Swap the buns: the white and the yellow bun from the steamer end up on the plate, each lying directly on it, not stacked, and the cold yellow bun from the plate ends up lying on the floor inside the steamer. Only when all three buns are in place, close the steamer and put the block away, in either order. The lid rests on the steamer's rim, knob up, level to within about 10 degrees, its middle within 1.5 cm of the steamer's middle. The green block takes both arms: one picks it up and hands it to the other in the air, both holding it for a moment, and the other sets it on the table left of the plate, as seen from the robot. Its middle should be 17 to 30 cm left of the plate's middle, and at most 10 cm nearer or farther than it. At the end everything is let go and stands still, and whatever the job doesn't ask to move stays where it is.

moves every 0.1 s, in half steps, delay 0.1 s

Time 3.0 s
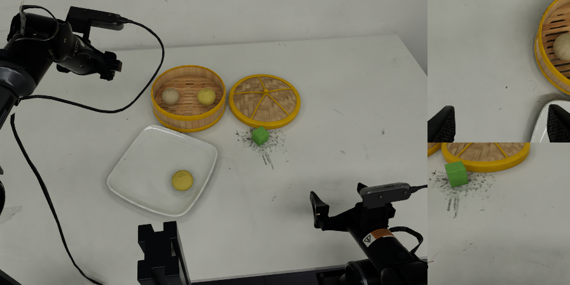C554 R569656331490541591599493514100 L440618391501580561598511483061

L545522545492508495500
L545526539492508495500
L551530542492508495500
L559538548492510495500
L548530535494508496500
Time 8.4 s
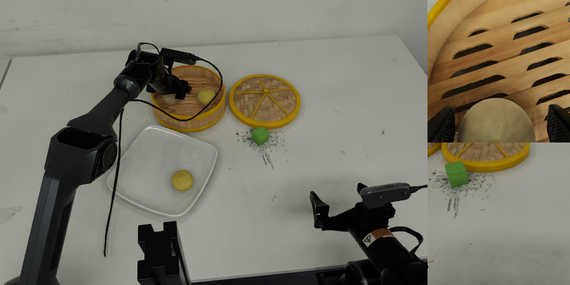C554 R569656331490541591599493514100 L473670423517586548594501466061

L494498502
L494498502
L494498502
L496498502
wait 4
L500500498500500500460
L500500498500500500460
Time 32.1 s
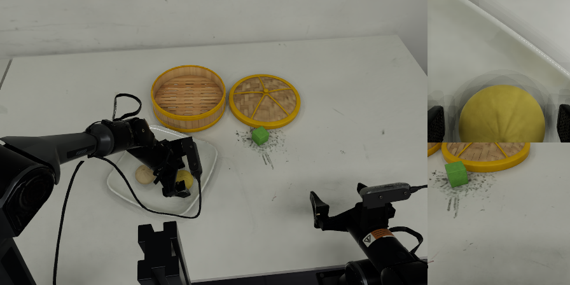C554 R569656331490541590599493514100 L486676351540591505517498401075

hold
hold
L500500500498500500460
L500500500498500500460
L500500500500500500460
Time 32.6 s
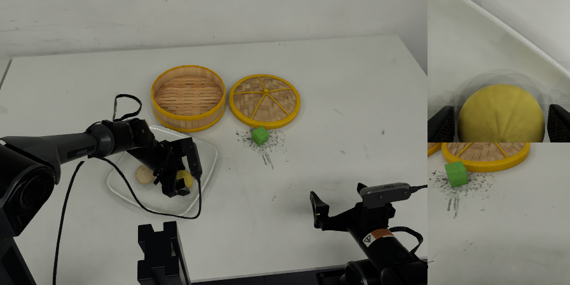C554 R569656331490541590599493514100 L486676351540591505517498401054

L500498502500500500460
L500500502500500500460
L500500500500500500460
hold
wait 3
R496486504494498498460 L499476512
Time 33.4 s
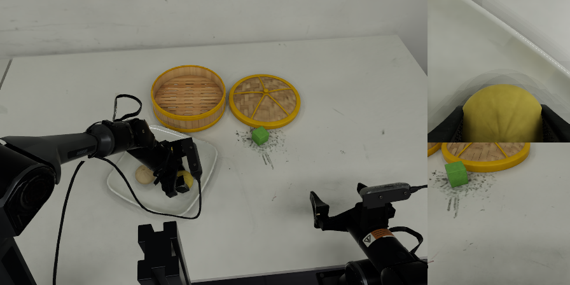C554 R569656331490541590599493514100 L486676351540591505517498401045

R491474507488494495460 L500456524
R484454521481490491475 L500434550502486498490
R478444531475486488494 L497422570504470496490
R473448542471484486500 L494430582504460494490
R471456548473484486500 L494442586506460494490
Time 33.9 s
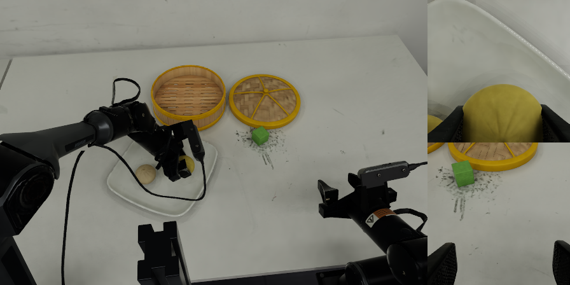C554 R566647335487554584597490521060 L487666361541590511528499404045

R477470540477488488500 L495458572504468494490
R475480546479488488500 L495468572504468494490
R474484556477486488500 L495472576504466494490
R476488552479486488500 L495474570504470496490
R470494558479484488500 L495472576504468496490
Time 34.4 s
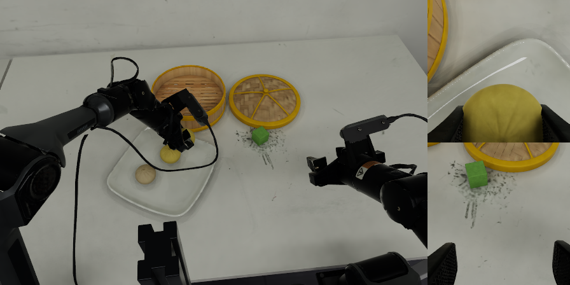C554 R561642344485566574594488531060 L486660375541589522547500412045

R467502564477486490500 L494468582506466494490
R470506560478486492500 L493470574506468494490
R466514562478486492500 L493470574506468496490
R463524564478486492500 L493470574506468496490
R463526566478486492500 L493470574506468496490
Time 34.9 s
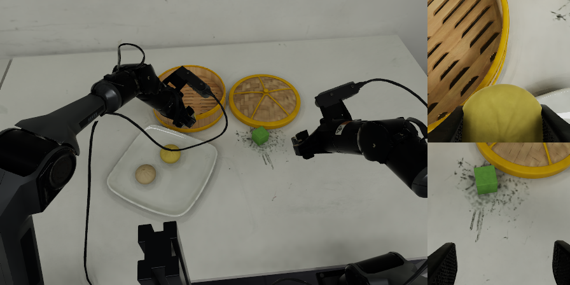C554 R555643357483578561590488541060 L486656390537587533565501424045

R461534563480484493500 L493478574504468494490
R462538561480484493500 L493484576504468494490
R460544561480484493500 L491490578506468494490
R462550557480486495500 L491506570506466496490
R462556553480486495500 L490520563506466496490
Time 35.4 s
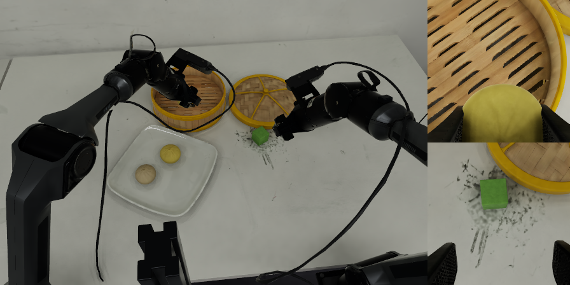C554 R548651371482586548585489551060 L486656405532585542579501439045

R465556546482488495500 L492526558506468494490
R474540530488490497500 L495514546508478495490
R481536521492494499500 L499510538510484497490
R485534517494494500500 L500506534510490497490
R485534517496496500500 L502506532510492497490
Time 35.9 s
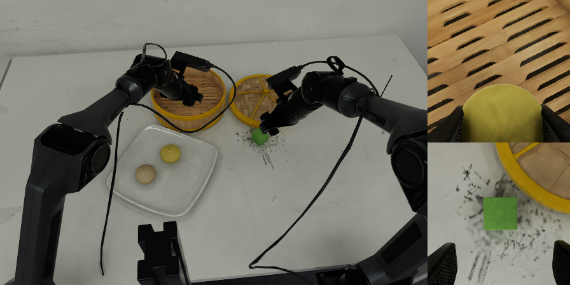C554 R543661379482591538582493557060 L484664412525585547589500454045

R487528517 L502506528510494497490
R487520517500498500500 L502500526510494497490
R489514515 L500494524510494497490
R489512515 L500492522510496499490
R491512513502496500500 L500492522508496499490
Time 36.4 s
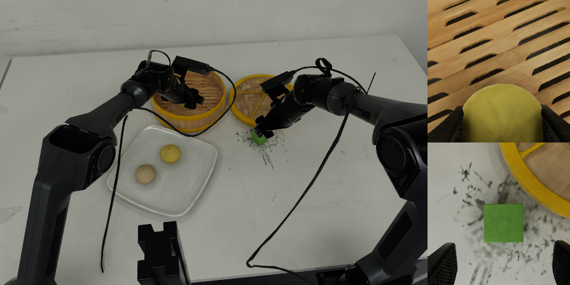C554 R541667381482592535581494558060 L484669415523584548590500457045

R491512513 L500492522508496499490
R491512513 L503492520508496497490
R493506510 L501488518508496499490
R493502508 L501486516508498499490
R496498506 L501486514508498499490
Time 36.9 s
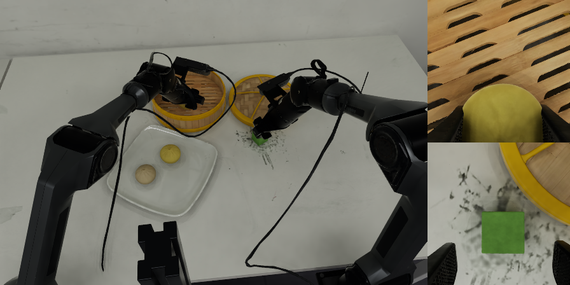C554 R540669382482592535581493559060 L484671416523584549591499459045

R496498506 L501486512508500499490
R496498506 L501486512508500499490
R496498506 L501488510506500500490
R496498504 L499490508
L500492506
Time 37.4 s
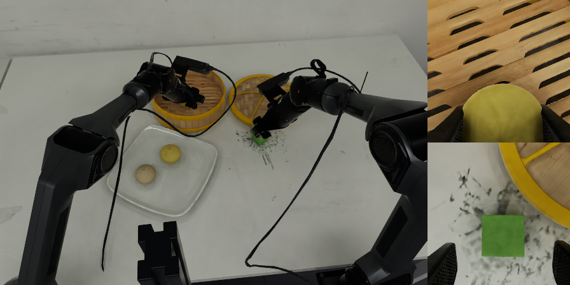C554 R540669383482592535580493559060 L484670418523583551591500459045

L500490504
L502492502
L500494502
L500494500
hold
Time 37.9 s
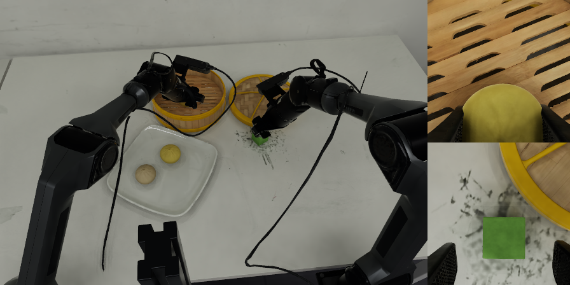C554 R540669383482592536580493559060 L484670418523583552591501459045

hold
R495528508498504500500 L500498500500500498525
R489558517 L500498500500500500525
R486578523498508500500 L500498500500500500520
R489558517500506500500
R495528508 L499478488
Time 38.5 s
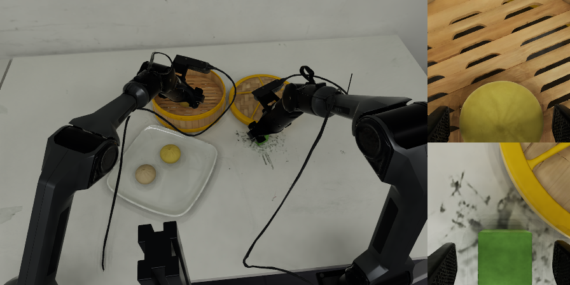C554 R538678385483592535581493558060 L484670418523582552591501459068

R500506502 L498458478
L497446458502510496500
R502502496 L498452446500520496500
R502502496 L498464446502524496500
R502502496 L501482464500518496500
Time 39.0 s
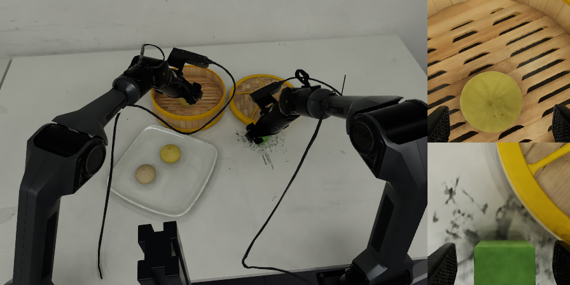C554 R537680387483592536581493558060 L484659412528580552588500453068

R502502496 L496490470500514496500
R500502496 L496496470500514496500
L494498468500514498500
L496498472500512498500
L496500476498510498500
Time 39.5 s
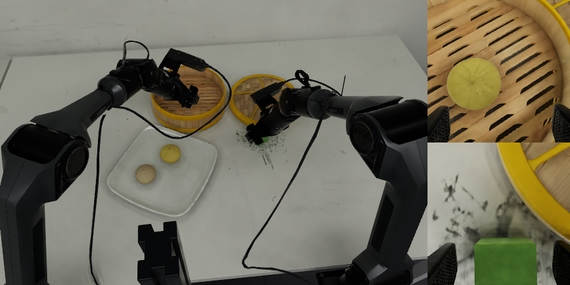C554 R537680386483592536582493557060 L484655406536579550583498444068

L498502478498508498500
L497502480498508498500
L497504480500508498500
L495504480500506498500
L495506486
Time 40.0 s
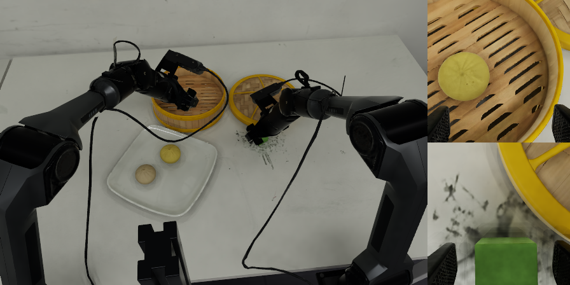C554 R537680386483592536582493557060 L484653402540577549579497439068

L497508492
L496508496
L496510496
L496510496
L496510496
L498508498
L498506498
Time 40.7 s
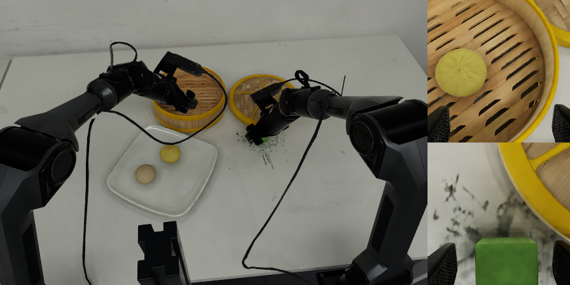C554 R537680386483592536582493557060 L484653401541577549579497438068

L500504498
hold
hold
hold
R500500500500500500460
R500500500500500500460
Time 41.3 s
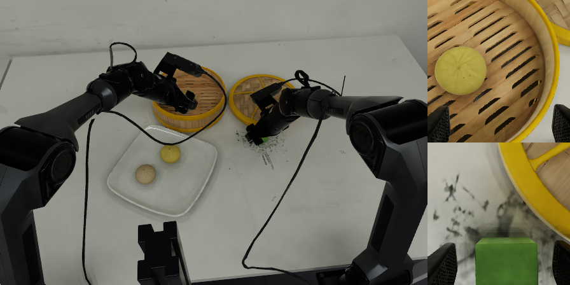C554 R537680386483592536582493557046 L484653401541577548579497438068

R500500500500500500460
R502500500500500500470
R500500500500500500470
R500500500500500500470
R500500500
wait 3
R490478495 L497494480500510498491
R481456489 L497488458502518496491
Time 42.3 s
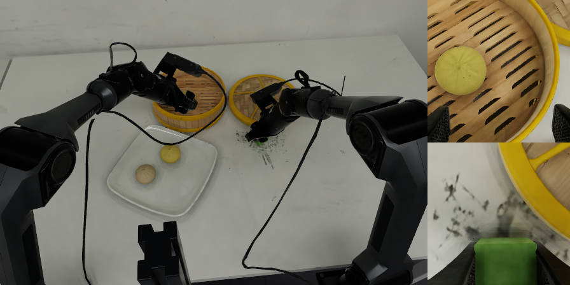C554 R537680386483592536582493557031 L484653400541577548578496438067

R467442480493504510490 L497478436505528492495
R460440475489506519490 L495468423507532490500
R461450477486506523490 L497468430509530491500
R454456473484508527490 L497468424507532490500
R446460468484506529490 L498470418507536490500
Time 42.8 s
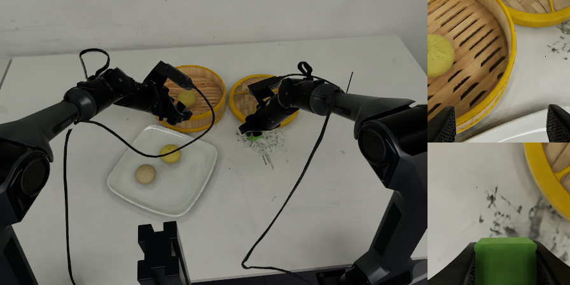C554 R530670381474591532585506552031 L483648386555573542564495424060

R448464470484506527490 L500474420505534490500
R444466468484506529490 L500472418505536490500
R442466466484506531490 L500472414505536490500
R444470468486506529490 L500472418505534490500
R442472464484504529490 L500472416505534488500
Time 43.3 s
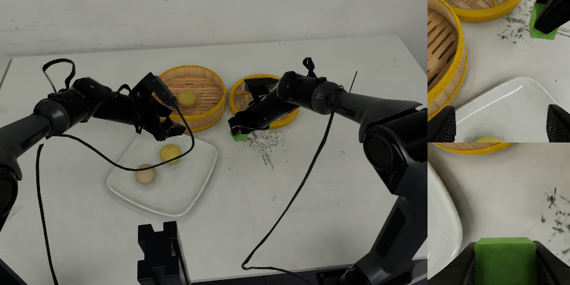C554 R519665376460588526586526545031 L482643372566568532548495412060

R441474458482504529490 L500472412505536488500
R445476460484504527490 L500474418503534490500
R439472456482506531490 L504480444503524492500
R431470453482508535490 L504488468498514494500
R447476462484504527490 L503494484498506496500
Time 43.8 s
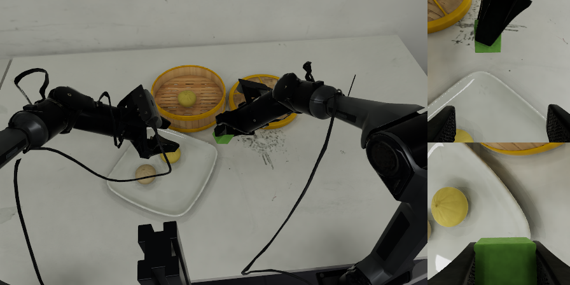C554 R507660369445581521581546535031 L481638358575563521530497405060

R448474464486504527490 L503496488
R450474466486504527490 L503496490
R448474466486504527490 L505496490
R464482475491502517490 L503498492
R469484480493502516490 L502498494
